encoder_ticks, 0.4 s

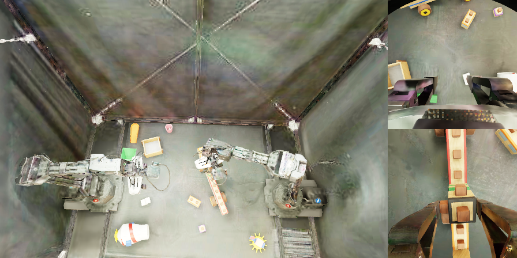R joints -21 16 -2 11 86 -133, 100 -85 135, -23 -11 -97, -36 93 -2, 42. L joints 4 -32 31 0 72 1, 20 214 231, 2 -30 -95, -100 -4 -1, 50. Camera -219 11 1244, 44 0 -90, 3 -100 2
1812,2226,2029,2174,3022,530,42,2091,1689,2404,2046,2866,2064,50

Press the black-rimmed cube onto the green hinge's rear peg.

1812,2228,2034,2174,3014,530,0,2091,1689,2404,2046,2866,2064,51
